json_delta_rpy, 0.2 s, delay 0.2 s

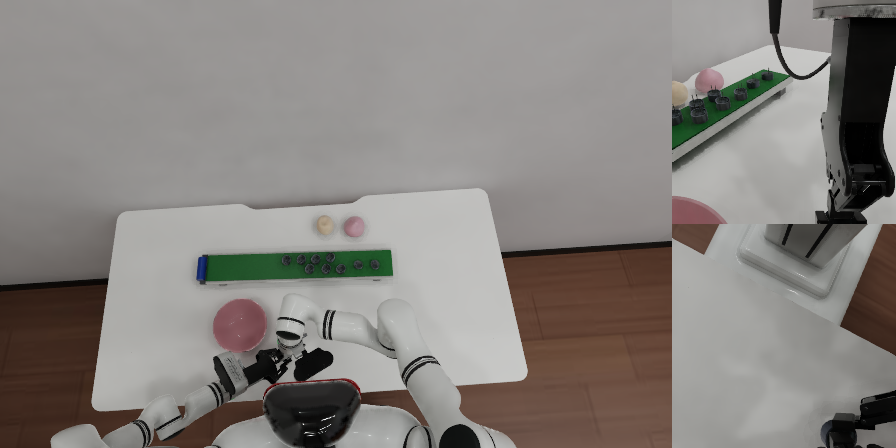R 228 87 71, -7 14 -99, -46 87 16, 1. L 222 99 59, 41 -74 -53, -88 -48 0, 23. Camera 65 -43 1296, 40 -2 -92, -8 -100 -1

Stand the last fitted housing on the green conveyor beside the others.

{"right": {"position": {"x": 0.7, "y": -0.7, "z": 0.1}, "rotation": {"roll": -0.4, "pitch": 0.1, "yaw": 0.3}, "grip": 0.15}, "left": {"grip": 0.29}}
